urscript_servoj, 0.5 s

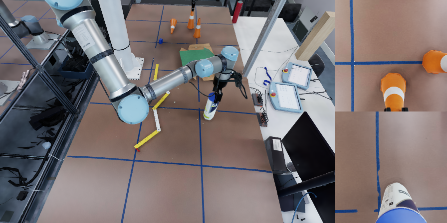R joints 68 -59 88 -98 130 31, 654 -459 213, 0 0 -100, -2 -100 0, 87. L joints -77 -96 -97 -91 -134 -19, 543 663 197, 0 0 -100, -2 -100 0, 21. Camera 421 -1128 995, -4 57 -82, 100 7 0
servoj([1.1948, -1.0381, 1.5339, -1.7051, 2.2646, 0.5349]) # right
rq_move(1) # right
servoj([-1.3391, -1.6750, -1.6920, -1.5938, -2.3454, -0.3342]) # left
rq_move(195) # left

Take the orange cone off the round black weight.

rq_move(0) # right
servoj([-1.3121, -1.6651, -1.6571, -1.6634, -2.3395, -0.3693]) # left
rq_move(137) # left
